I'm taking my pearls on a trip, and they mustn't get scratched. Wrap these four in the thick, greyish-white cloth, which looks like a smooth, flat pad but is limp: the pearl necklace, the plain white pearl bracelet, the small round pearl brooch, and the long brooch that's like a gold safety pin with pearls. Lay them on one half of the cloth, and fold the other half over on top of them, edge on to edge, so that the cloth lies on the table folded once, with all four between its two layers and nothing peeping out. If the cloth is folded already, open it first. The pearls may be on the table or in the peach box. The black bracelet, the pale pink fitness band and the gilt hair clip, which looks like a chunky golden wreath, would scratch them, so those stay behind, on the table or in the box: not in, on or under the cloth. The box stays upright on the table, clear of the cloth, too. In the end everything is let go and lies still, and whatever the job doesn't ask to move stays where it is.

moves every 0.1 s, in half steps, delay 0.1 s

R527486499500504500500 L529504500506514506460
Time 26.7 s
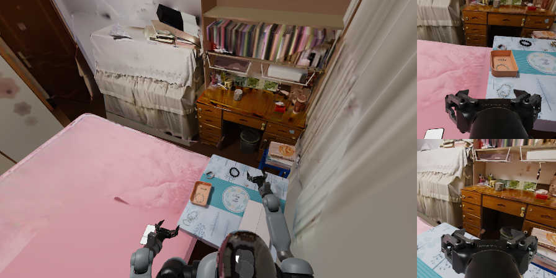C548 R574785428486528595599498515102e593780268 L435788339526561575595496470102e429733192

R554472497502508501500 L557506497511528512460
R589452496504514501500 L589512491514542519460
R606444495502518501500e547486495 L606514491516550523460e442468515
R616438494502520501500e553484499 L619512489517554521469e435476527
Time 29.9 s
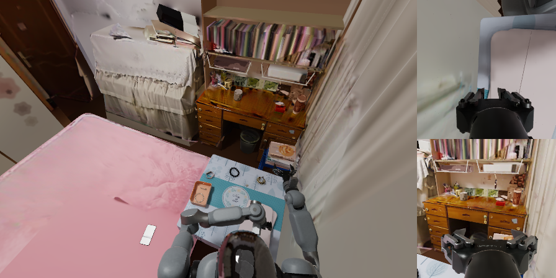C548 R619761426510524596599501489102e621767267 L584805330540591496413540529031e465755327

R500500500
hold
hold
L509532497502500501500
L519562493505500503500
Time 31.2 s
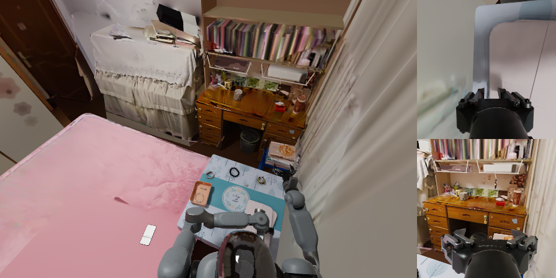C548 R619761426510524596599500489102e622767267 L590823328538592500412536530027e470752328

L500508500500500500473
L500508500500500500480
L498506499499500502490e500492507
L498504499499500502492e500490507
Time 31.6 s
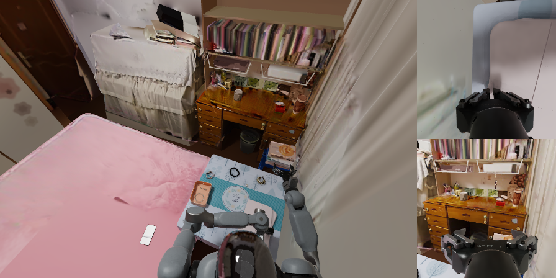C548 R619761426510524596599500489102e622767267 L590824328538592499412536530009e470752329

L499500502500500500492
L499502502500500500492
hold
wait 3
L496468502496500502492
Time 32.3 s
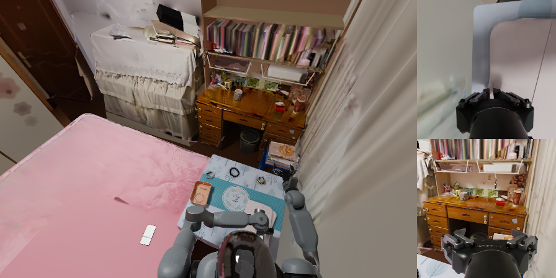C548 R619761426510524596599500489102e622767267 L590824328538592499412536530009e470750331

L492436505492500502492
L487410513493502500492
L476408515493506500492
L465410520494506498492e464438544
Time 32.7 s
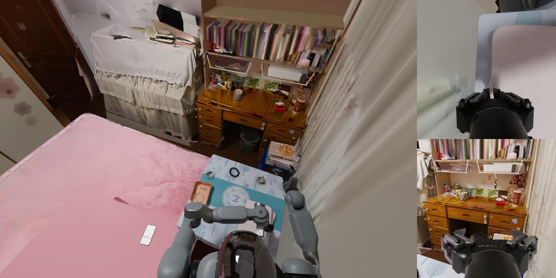C548 R619761426510524596599500489102e622767267 L586810330536593493412536529009e467744335

L460414521494506498492e456428545
L452420526497508498492
L449424527497508498492
L440432530498506496492e435432527
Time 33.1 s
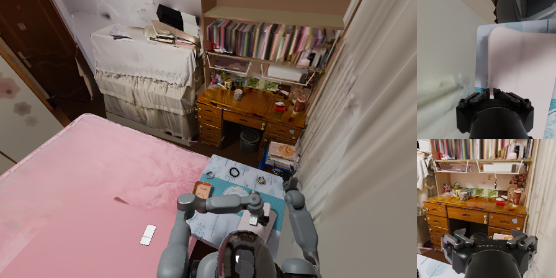C548 R619761426510524596599500489102e622767267 L576794335536592487413538531009e457732342

L440434530498506496492e429422525
L429442535
L433448533499504497492
L427460536
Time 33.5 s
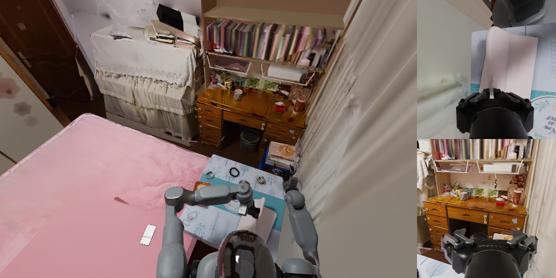C548 R619761426510524596599500489102e622767267 L562783342537591484415540533009e443721344

L423468538501502496492e420446491
L420480538e417448484
L416492541
L420510534498502499492
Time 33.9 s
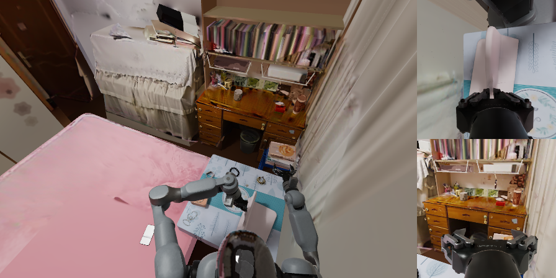C548 R619761426510524596599500489102e622767267 L545779351538591484416542534009e427714340

L420520534498502496492
L425536535
L427546536498502499492
L434554531499504497492
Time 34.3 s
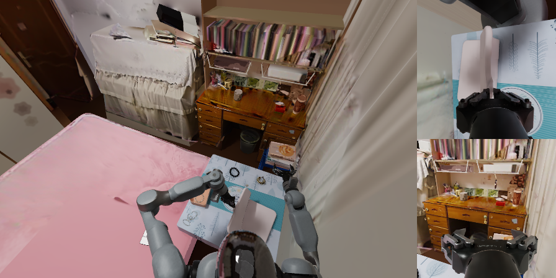C548 R619761426510524596599500489102e622767267 L529787358542589481419546536010e416704336

L421558541502502501491
L422568535499502502492e514390507
L428572534500504500492e519436508
L434574531503506499492
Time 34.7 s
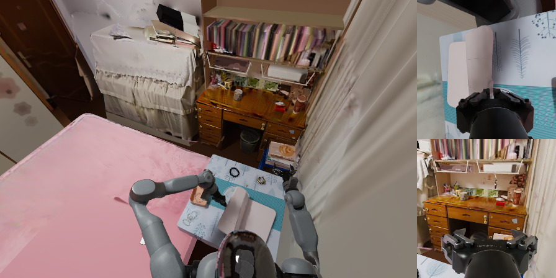C548 R619761426510524596599500489102e622767267 L517798364543588480420547538009e415688336

L438576529503506499492
L447582518501504496492e501530503
L454582520503504495492
L465580518505504496492
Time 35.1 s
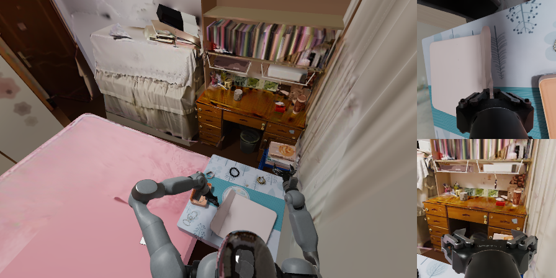C548 R619761426510524596599500489102e622767267 L506813370544588481423547544009e416690337

L476574511504502493492
L488544504502500497517e520502513
L489522498499500502517e528478516
L498502496499502502514
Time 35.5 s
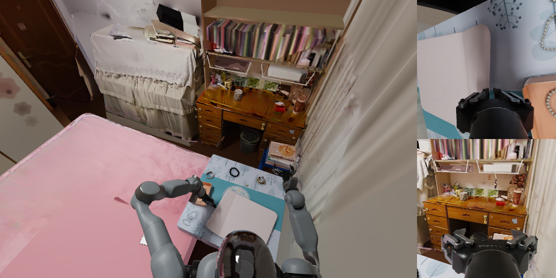C548 R619761426510524596599500489102e622767267 L502823371546587482425549545021e417694338

L502498501500500500505
hold
hold
L504498498
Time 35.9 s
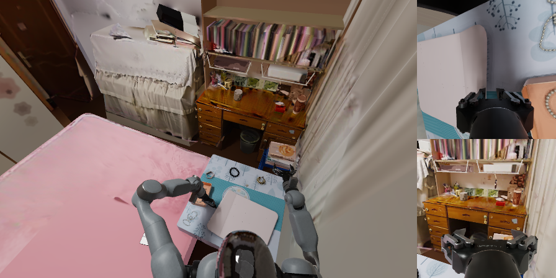C548 R619761426510524596599500489102e622767267 L502823371546587482425549545025e419692339

hold
hold
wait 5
Re475516502
Re451532506
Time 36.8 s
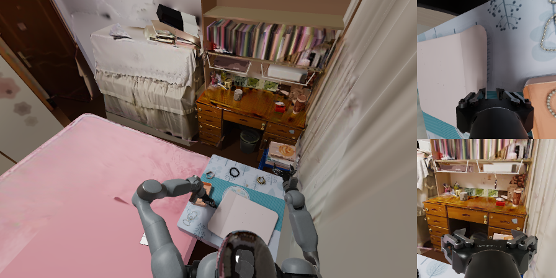C548 R619761426510524596599500490102e619769267 L503822371546587482425549545025e419692339

Re435538508
Re447528508
hold
hold
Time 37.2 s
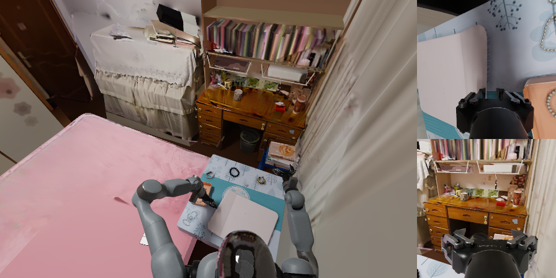C548 R619761426510524597599501489102e613772268 L503822371546587482425549545025e419692339

hold
hold
hold
hold
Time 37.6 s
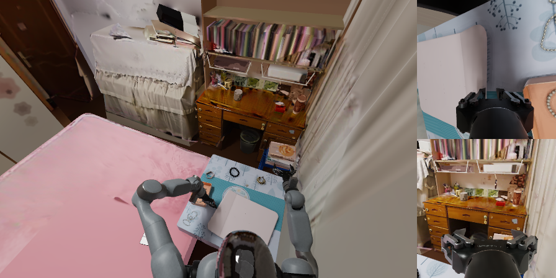C548 R619761426510524596599501489102e612773268 L503822371546587482425549545025e419692339

hold
hold
hold
hold
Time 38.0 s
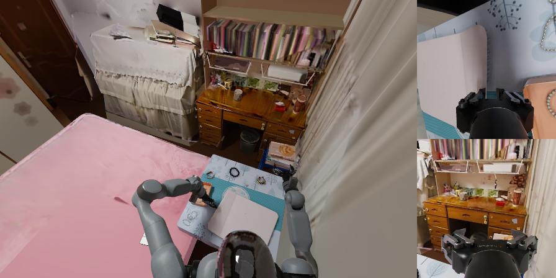C548 R619761426510524596599500489102e611773268 L503822371546587482425549545025e418691338

L487476501500500500507
L475450502500500500507
L459442497511498502496
L450450482517500506492e460424462
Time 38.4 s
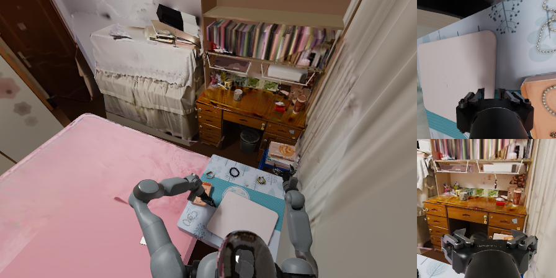C548 R619761426510524596599500489102e611773268 L498814372545588486424546546030e413686334

L424472455531500515494e441424440
L400492444545500522500
L394504421545500522500
L403502418545500520500
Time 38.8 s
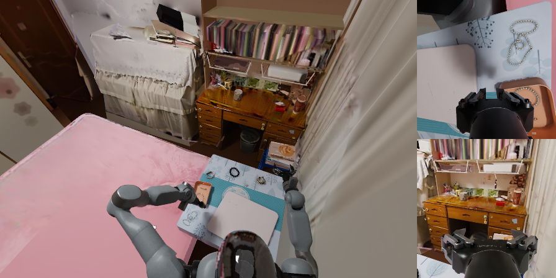C548 R619761426510524596599500489102e611773268 L477811365531594514419518555024e399677319

L422500432538500515500
L441504440526500512500
L474500471513500506500e466524449
L494502487e485518476
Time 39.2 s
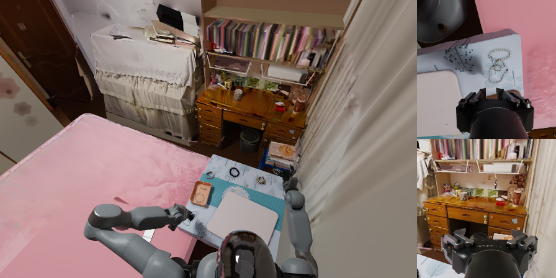C548 R619761426510524596599500489102e611773268 L464812355522592534418499557024e387678303

hold
hold
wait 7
L502534504500504500500
L506566509500510500500
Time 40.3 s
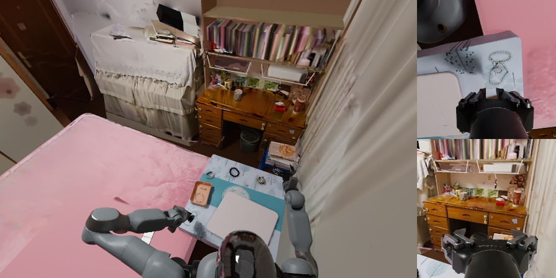C548 R619761426510524596599500489102e611773268 L464814356523591534418499558024e387681304

L503580509499512502500
L501576513500510500500
L501550510e516532530
L499526509e507522512
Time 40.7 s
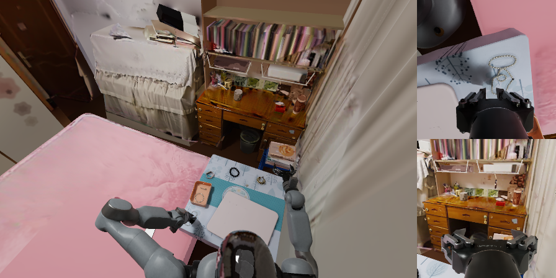C548 R619761426510524596599500489102e611773268 L465828357525591532423499563024e392686314

L505510508
L504508505
L502506504
L502506501
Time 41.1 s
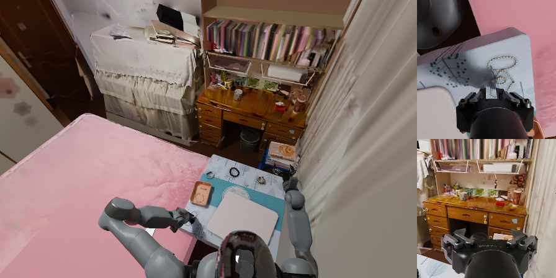C548 R619761426510524596599500489102e611773268 L466830359525591532423499563024e393688315

L501508498
L499510497
L496512495499500502476
L500500500500500500476
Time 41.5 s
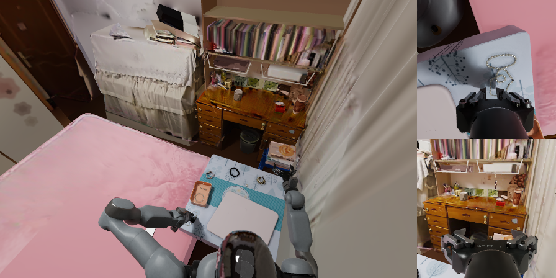C548 R619761426510524596599500489102e611773268 L466830359526591533422499563015e393688315

L500500500500500500486
L504494498
L501492498
L502492501e498496496
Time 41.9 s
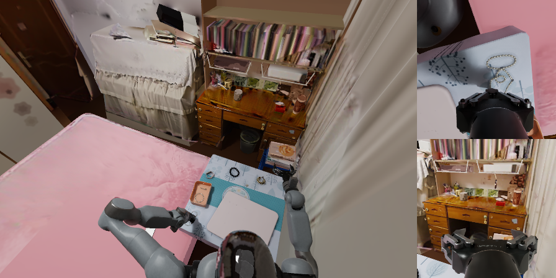C548 R619761426510524596599500489102e611773268 L466828360525591533422498563000e392688315

hold
L503498499
L504498498
L505496496500500500520
L504494493497500501520
L503500495497500501517
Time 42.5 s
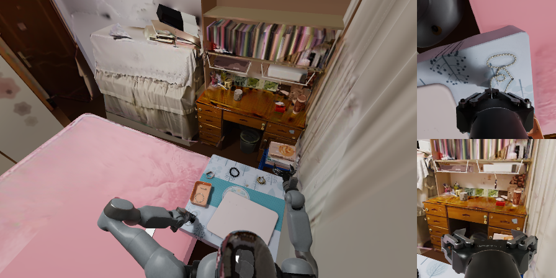C548 R619761426510524596599500489102e611773268 L466828359525591532422499563015e392688315

L503502499500500500505
L500506500
L499506502
L499504502
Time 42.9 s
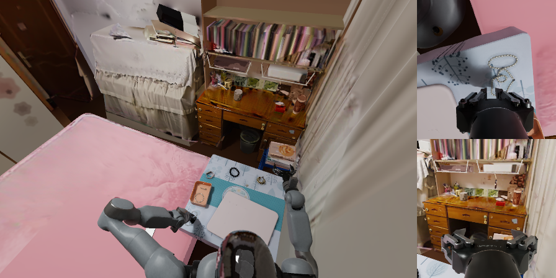C548 R619761426510524596599500489102e611773268 L466829358525591532422499563020e392688315

L502504501
L502504501500500500488
L499506502500500500488
L499504502500500500484
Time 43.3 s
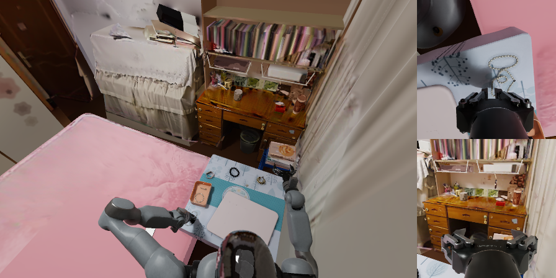C548 R619761426510524596599500489102e611773268 L466829358525591532422499563008e393688315

L500504500500500500492
hold
hold
L501488503
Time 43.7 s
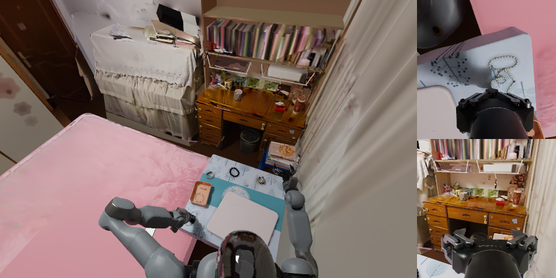C548 R619761426510524596599500489102e611773268 L466830358525591532422499563000e392688315

L501474503
L502452501
L502440497
L506460499
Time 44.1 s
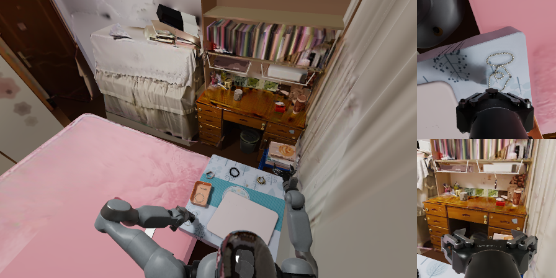C548 R619761426510524596599500489102e611773268 L465821359524591532422498563000e390685311

L507488497e490502486
L502500494e494506494
hold
hold
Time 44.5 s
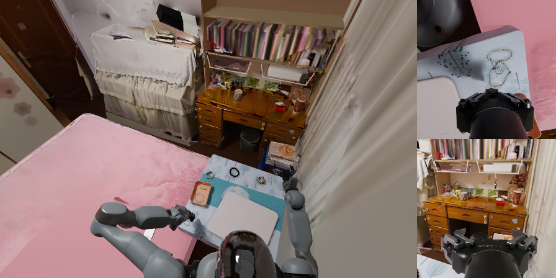C548 R619761426510524596599500489102e611773268 L466820358525591532422499563000e389684309

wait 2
L502518501500500500514
L502538501500500500512
L497544498500500500510
L494538501
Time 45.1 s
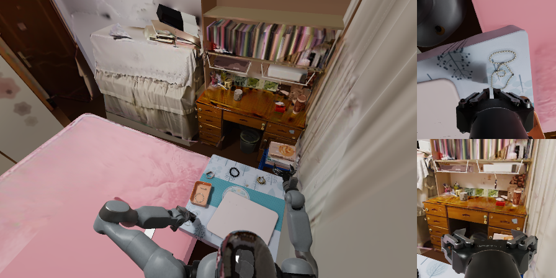C548 R619761426510524596599500489102e611773268 L467826358526591532422500563011e391686312

L496526502
L498516503
L498510503
L497508501
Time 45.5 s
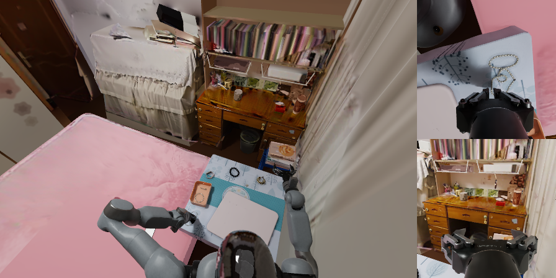C548 R619761426510524596599500489102e611773268 L467829358526591532422499563012e392688314

L497506501
L499506502
L499506502
L499506502
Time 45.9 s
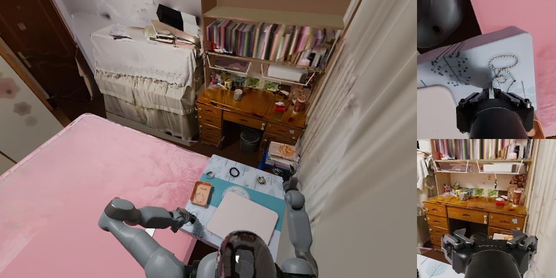C548 R619761426510524596599500489102e611773268 L467830358526591532422499563012e392689315

L497504501
L497504501
L497504501
L497504501
L497504501
L497504498
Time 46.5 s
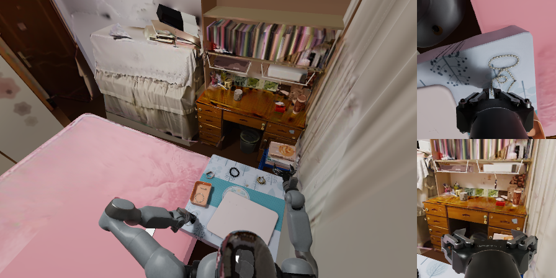C548 R619761426510524596599500489102e611773268 L467830359526591533422499563012e392689315

L497504498
L497504498
L497504498
L497504498
L497504498
L497504498
L497504498
L497504498
L497504498
L497506498499500502488
L497506498499500502488
L499506494499500502495
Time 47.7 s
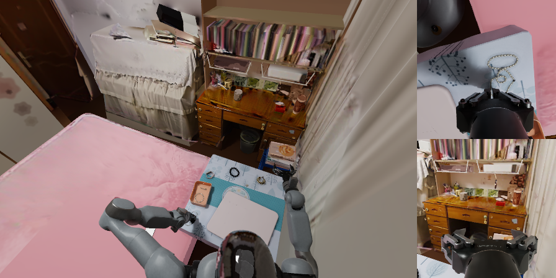C548 R619761426510524596599500489102e611773268 L467830359525591533423499563002e393689315

L498506496
L499492494
L497476493
L499452497
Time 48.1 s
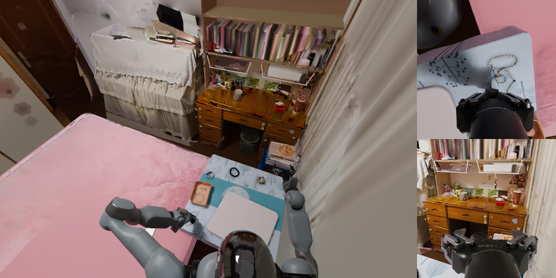C548 R619761426510524596599500489102e611773268 L466829358524592532422498563002e392688314

L505436503
L508458503
L507484500e491500485
L505496496e494504491
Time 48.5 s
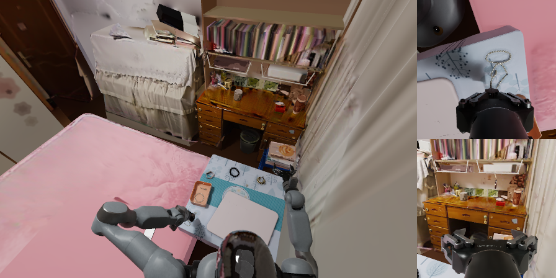C548 R619761426510524596599500489102e611773268 L465821359524591533422498563002e389685309

L506496499
L506496499
L504498501
L504498501
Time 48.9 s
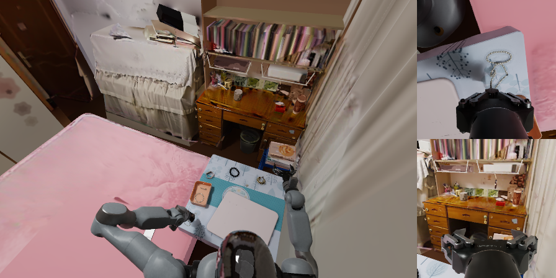C548 R619761426510524596599500489102e611773268 L466821358524591532422498563002e388685309

hold
hold
hold
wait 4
L496468499
